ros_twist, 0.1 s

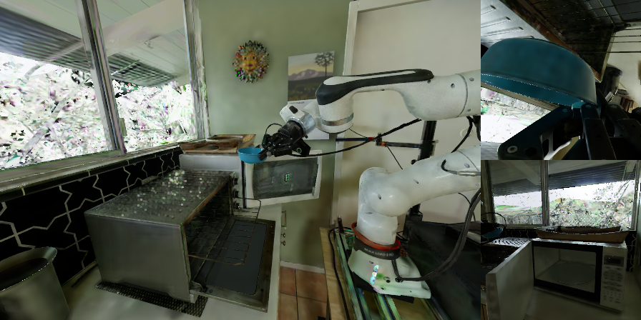R 382 116 358, 61 62 -50, -79 53 -31, 7. Camera 241 661 477, 36 -90 -23, -93 -36 -4

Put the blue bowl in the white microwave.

twist: {linear: {x: 0.004, y: -0.079, z: 0.017}, angular: {x: 0.02, y: 0.01, z: -0.09}}
gripper: {position: 0.000}
